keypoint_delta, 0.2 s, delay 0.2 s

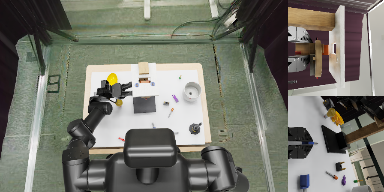R 82 1303 232, -36 34 87, 90 36 23, 7. L 2 1082 439, 94 -34 7, 7 0 -100, 28. Camera 1334, 1 94 34, 100 -1 0

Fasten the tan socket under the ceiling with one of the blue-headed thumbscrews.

R514509501487487496468491492 L500500500499500514501500486
